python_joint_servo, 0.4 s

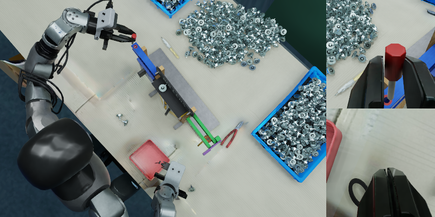R joints 16 -82 -10 -44 89 50 -23, 174 -224 59, 43 7 -90, 37 -92 11, 0. L joints -64 72 -9 9 -47 51 -56, 369 177 268, 58 -71 -39, -78 -63 -1, 14. Camera 201 -133 1013, 11 12 -99, 72 -69 0
right.servo_j([0.277, -1.429, -0.169, -0.775, 1.551, 0.876, -0.399])
right.gripper.move(0.000)
left.servo_j([-1.122, 1.249, -0.161, 0.165, -0.825, 0.889, -0.985])
left.gripper.move(0.014)

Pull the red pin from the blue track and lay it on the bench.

right.servo_j([0.385, -1.166, -0.159, -0.862, 1.173, 0.654, -0.396])
left.servo_j([-1.493, 1.275, -0.551, 0.245, -0.616, 1.180, -1.140])
left.gripper.move(0.000)
